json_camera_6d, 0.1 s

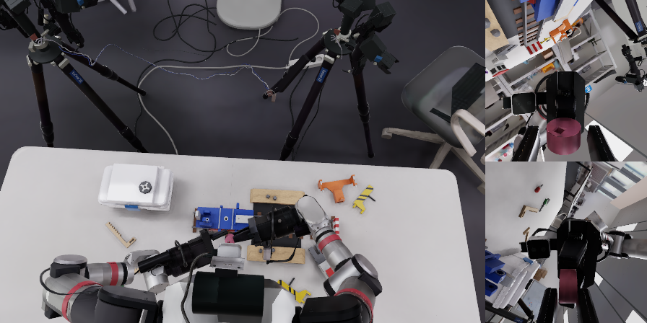R -19 239 1157, -95 30 1, 4 16 -99, 17. L -52 256 1155, 91 -33 24, -30 -94 -16, 46. Camera 1358, -1 -37 -93
{"right": {"position": [-0.019, 0.239, 1.157], "rotation": [0.302, 0.939, 0.163, 0.036, 0.159, -0.987], "gripper": 0.017}, "left": {"position": [-0.052, 0.256, 1.155], "rotation": [-0.280, -0.079, 0.957, -0.296, -0.941, -0.164], "gripper": 0.046}}

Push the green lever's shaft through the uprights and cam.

{"right": {"position": [-0.019, 0.239, 1.157], "rotation": [0.301, 0.940, 0.163, 0.038, 0.159, -0.987], "gripper": 0.000}, "left": {"position": [-0.060, 0.259, 1.152], "rotation": [-0.277, -0.076, 0.958, -0.299, -0.941, -0.161], "gripper": 0.045}}
